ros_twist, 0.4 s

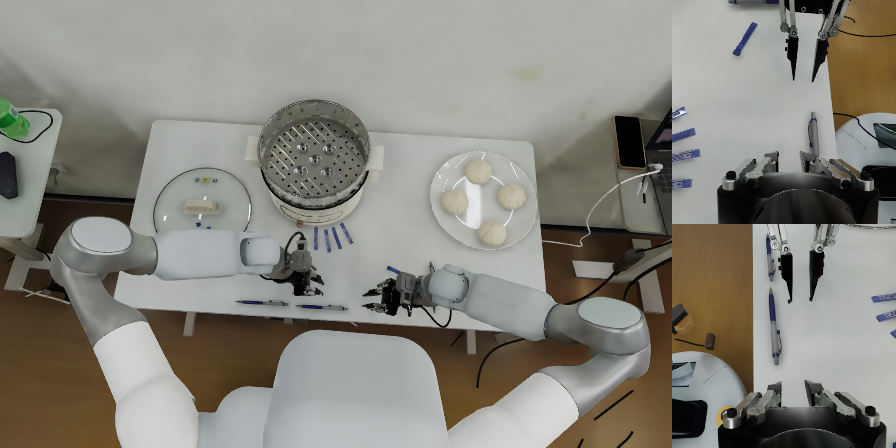R 354 -85 42, 3 61 -79, 100 -7 -2, 26. L 375 37 58, -1 -46 -89, -100 -1 1, 26. Camera 59 -9 1381, 35 1 -93, 7 -100 1

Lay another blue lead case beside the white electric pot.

right_twist: {linear: {x: 0.109, y: -0.264, z: -0.001}, angular: {x: -0.22, y: 0.03, z: -0.49}}
right_gripper: {position: 0.027}
left_twist: {linear: {x: 0.095, y: 0.003, z: 0.033}, angular: {x: -0.06, y: 0.00, z: 0.00}}
left_gripper: {position: 0.027}
